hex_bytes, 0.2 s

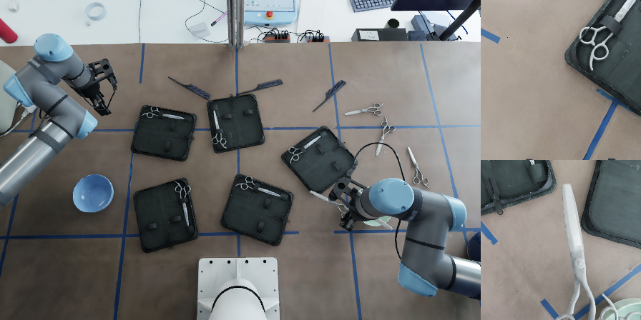R 349 912 107, 6 100 -1, 61 -3 80, 57. L -479 930 492, 0 100 0, 46 0 -89, 72. Camera 1041, 1 96 29, 100 -1 0

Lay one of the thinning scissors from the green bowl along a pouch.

A3B61993A7F07C97877898008008008008008002DD
